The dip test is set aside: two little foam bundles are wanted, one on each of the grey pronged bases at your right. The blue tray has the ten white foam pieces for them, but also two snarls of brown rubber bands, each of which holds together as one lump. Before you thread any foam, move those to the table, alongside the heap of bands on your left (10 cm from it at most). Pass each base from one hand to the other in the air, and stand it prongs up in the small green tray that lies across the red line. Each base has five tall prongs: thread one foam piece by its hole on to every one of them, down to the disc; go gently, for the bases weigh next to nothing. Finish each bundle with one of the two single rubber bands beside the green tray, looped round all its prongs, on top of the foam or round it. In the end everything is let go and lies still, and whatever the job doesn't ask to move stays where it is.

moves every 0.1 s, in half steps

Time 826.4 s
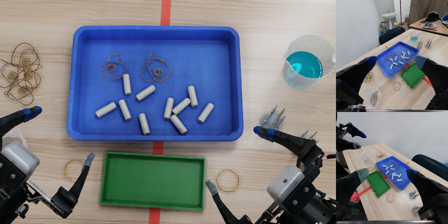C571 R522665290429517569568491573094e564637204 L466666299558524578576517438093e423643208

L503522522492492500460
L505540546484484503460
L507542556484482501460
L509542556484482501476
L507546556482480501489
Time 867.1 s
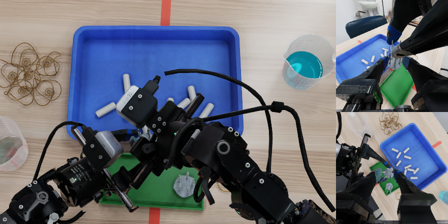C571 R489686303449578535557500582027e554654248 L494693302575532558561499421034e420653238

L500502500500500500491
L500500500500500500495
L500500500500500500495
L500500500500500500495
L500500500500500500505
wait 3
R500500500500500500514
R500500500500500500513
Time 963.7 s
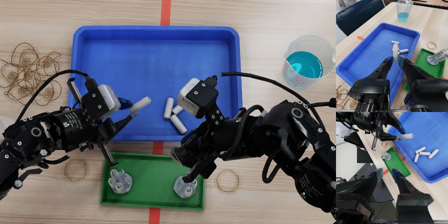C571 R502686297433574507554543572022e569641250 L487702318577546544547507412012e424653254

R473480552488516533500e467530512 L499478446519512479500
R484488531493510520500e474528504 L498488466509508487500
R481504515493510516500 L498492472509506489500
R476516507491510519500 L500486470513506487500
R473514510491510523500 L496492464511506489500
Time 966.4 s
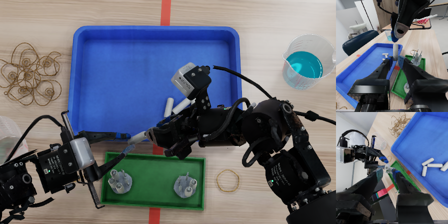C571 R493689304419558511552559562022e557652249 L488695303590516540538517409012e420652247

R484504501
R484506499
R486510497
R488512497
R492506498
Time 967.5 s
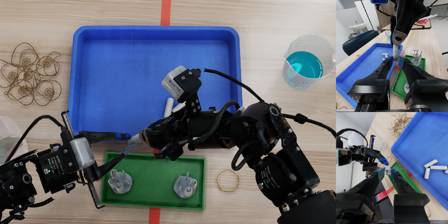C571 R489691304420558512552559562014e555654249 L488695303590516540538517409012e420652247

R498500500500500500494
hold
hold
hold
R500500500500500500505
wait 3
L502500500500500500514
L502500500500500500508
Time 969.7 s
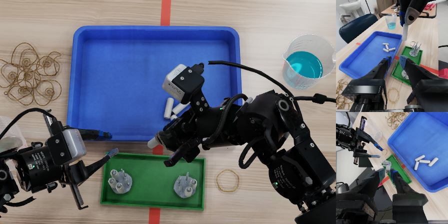C571 R497686302432573510556543571012e560650250 L480695302584537540539510409020e412645244

R535494476514484467500 L485486517482496525500
R532500472514484467500 L487484523483496525500
R532504470512484465500 L488482527485496525500
R526510470512484465500 L489484525483496525500
R524514474514484467500 L490484527483494525500
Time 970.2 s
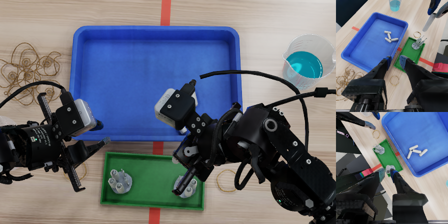C571 R504687295455589512554517582012e564646249 L477694305569563534542502409020e410642247

R515510483507490482500 L495486518493498514500
R511514489505492484500 L497486518493498512500
R513522491507490478500e505490514 L497492516487496515500
R507522490507490480500e505490516 L501486520493496512500
R506510498505494488500 L501492514496498506500
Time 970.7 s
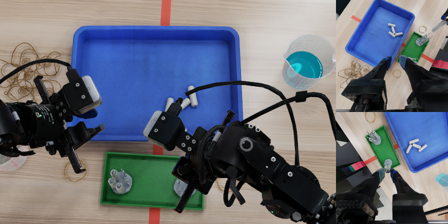C571 R507692291471595514548502588012e565645251 L474691310557577529545500411020e411642253

R504508500 L502496506e499492512
R504510502 Le496492508
R504514502
R504518500 L496500504
R502520498 L496500504
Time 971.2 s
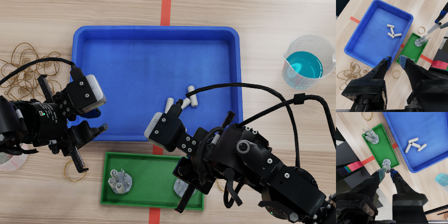C571 R508695292473595515548499588012e565645251 L475691310558577528545499410020e411642254

R500514498e504492506 L496500504
R500506496e506492508 L496500502
R504500502
R506498504
R504498504
R504498504
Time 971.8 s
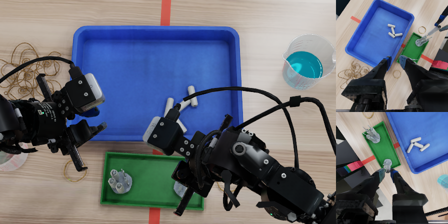C571 R507696291473595514547500588012e565645252 L475691310557577528545499411020e411642254

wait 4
R502500502
R504500502
R504504502
R502508502
R502508500
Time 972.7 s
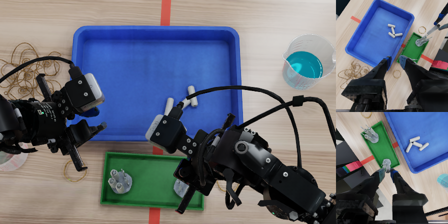C571 R508696292473595515548500588012e566644251 L475691310557577528545499411020e411642254

R500504498
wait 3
R498500498
R498502498
R498506496
R498508496
R498510496
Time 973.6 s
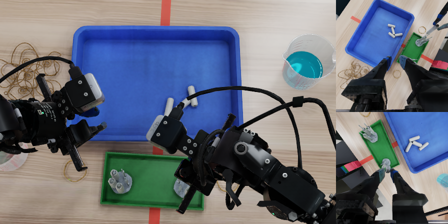C571 R509697292473595515548499588012e566644251 L475691310557577528545499411020e411642254

R498510498
R498510498
R496508498
R496508496
R496510496
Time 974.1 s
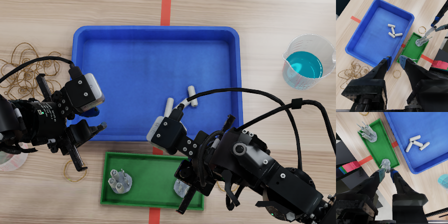C571 R509699292473595515548499588012e565645251 L475691310557577528545499411020e411642254

R496514496
R496516496
R496516496
R498512496
R498512496
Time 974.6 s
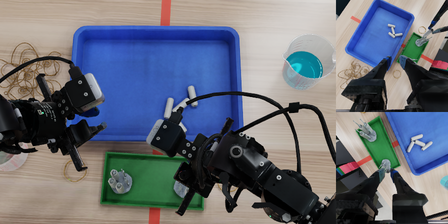C571 R508702292473595515548499588012e565646251 L475691310557577528545499411020e411642254

R498514498
R496512496
R496512498
R498514500
R500512498
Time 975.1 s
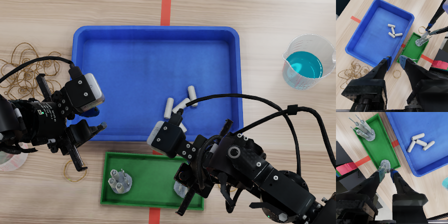C571 R509705292473595515548499588012e564646251 L475691310557577528545499411020e411642254

R498506496
R496504498
R496502498
R496502498
hold
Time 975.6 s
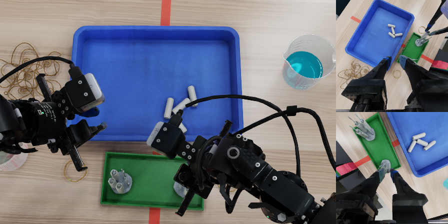C571 R508706292473595515548500588012e564646250 L475691310557577528545499411020e411642254

hold
hold
hold
R500500500500500500514
R500500500500500500509
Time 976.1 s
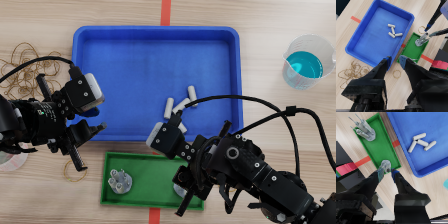C571 R508706292473595515548500588020e564647251 L475691310557577528545499411020e411642254

hold
hold
hold
hold
R500484500
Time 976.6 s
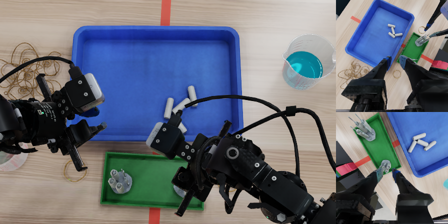C571 R508706292473595515547500588022e564647251 L475691310557577528545499411020e411642254

R500468500
R503458516504514502500
R510454537508530504500
R513472549506534504500
R516490559506534504500
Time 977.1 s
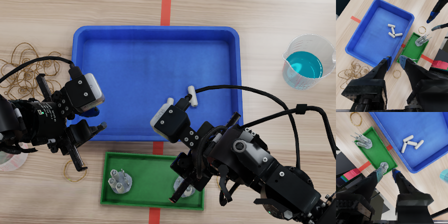C571 R509699297474594522562499578022e564646251 L475691310557577528545499411020e411642254

R516506561506536504500
R514514559506536504500
R512520557506536504500
R514522557506536504500
R513526553506534504500
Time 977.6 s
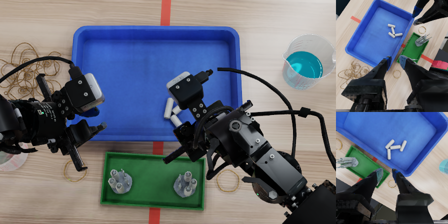C571 R512704311479592534583499555022e558650253 L475691310557577528545499411020e411642254

R513528551506536504500
R511532549506536504500
R509534544506532504500
R508522526502522502500
R507522518502518502500
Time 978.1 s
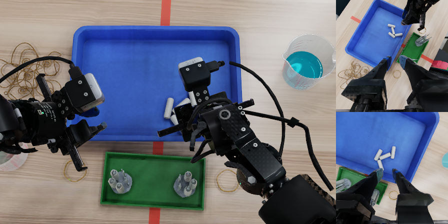C571 R513711321486589543594499533022e551653255 L475691310557577528545499411020e411642254

R505524520504520502500
R505526514502518502500
R505520510500514502500
R506512508500512500500
R502510506500506500500
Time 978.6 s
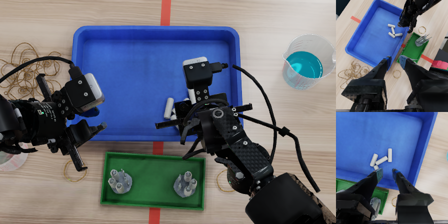C571 R513716324490588545598500522022e546655256 L475691310557577528545499411020e411642254

R500510506
R502512506
R500512506
R500510506
R502502506
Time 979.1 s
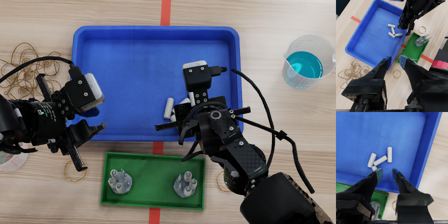C571 R513720324490589545598500521022e545655256 L475691310557577528545499411020e411642254

R500496508
R500494508
R500494506
R500496506
R502496506
R500496506
R500498504
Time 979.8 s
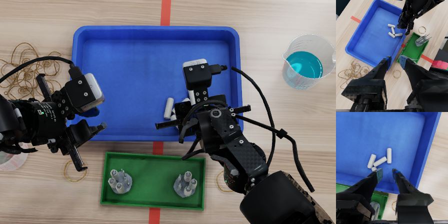C571 R514719324490589545598500521022e544655257 L475691310557577528545499411020e411642254

hold
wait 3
R500504502
R500508506
R502512508
R502512508500502500500
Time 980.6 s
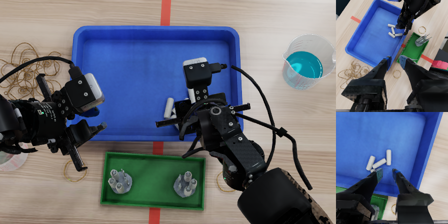C571 R514721326490588546598500521022e543655258 L475691310557577528545499411020e411642254

R502512504
R500514504
R500514504
R500510502
R498506506
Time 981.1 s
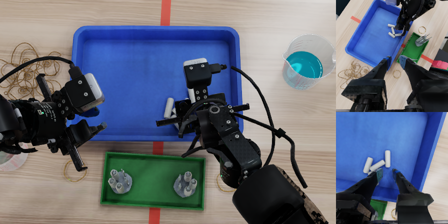C571 R514724327491588546598500520022e541655259 L475691310557577528545499411020e411642254

R497504512
R497500516
R499500514
R499502510
R500504508
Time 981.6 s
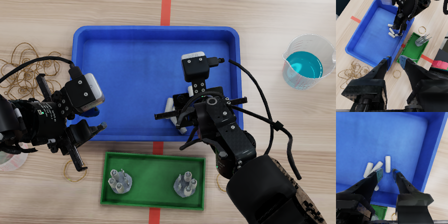C571 R513724330490588546598500521022e538654262 L475691310557577528545499411020e411642254

R500504506
R500502504
hold
hold
hold
hold
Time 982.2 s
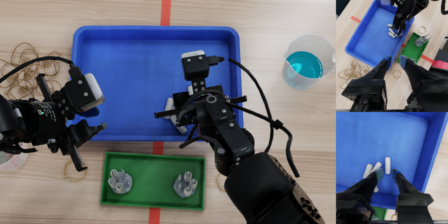C571 R513724331491588546598500521022e537653263 L475691310557577528545499411020e411642254

R500502498500500500487
R500502498500500500487
R500502498500500500494
hold
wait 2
R502480494 L516490501486498501500
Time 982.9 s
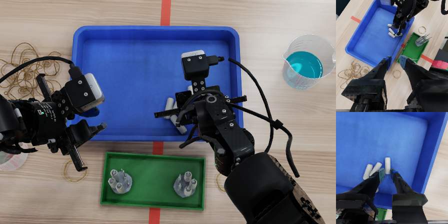C571 R512724331490588546598500521012e538654262 L475691310557578527546497411020e412642255

R501462490 L530480502474496500500
R503454486512494505500 L543470509472494496500
R501456482525486513500 L540474506470494498500
R500462470529484514500 L540476506470494500500
R494462468529484514500 L542478503470494498500
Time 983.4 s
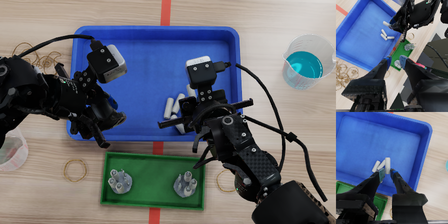C571 R512714328480580557596504528012e548655253 L483685311557582510550475417020e418644264

R486466463529482514500 L544480503468494498500
R488468463529484514500 L544484501468494500500
R489472459527484512500 L546490497470494498500
R489472459529482512500 L546496493468494498500
R487474457529482514500 L539512488466494500500
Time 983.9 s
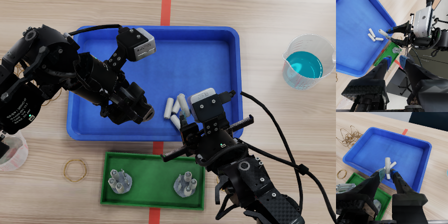C571 R508704318459555573589507545012e557654239 L495682310558580487554450432020e430645274

R487478455527484512500 L535520484468494498500
R485480455527484512500 L521526483480496499500
R485480455527482512500 L513524487494498500500
R492494468514488505500 L507516492
R496500472510492505500 L504510492
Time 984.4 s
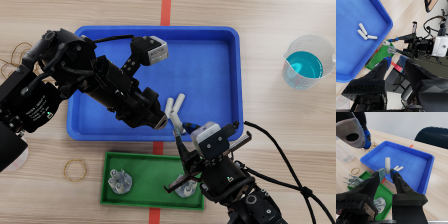C571 R504698310445533577582505557012e560653233 L499685307559578480555443439020e435646275

R492490472519490509500 L502504498
R492496468514488505500 L502502498
R499502480506494502500 L502502498
R499498484506496502500 L502502498
R497498482508494502500 L502502498
